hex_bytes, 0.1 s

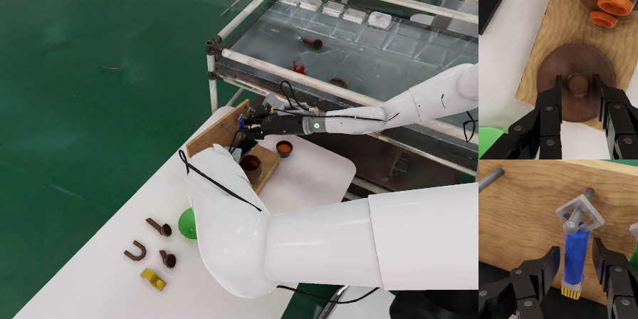R 11 796 754, -85 41 33, 37 1 93, 28. L -24 836 504, 7 91 41, 98 0 -17, 24. Camera 928, 0 79 61, 100 0 0

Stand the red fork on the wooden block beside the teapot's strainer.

800800800800800800B2680480D80180280080FDBF
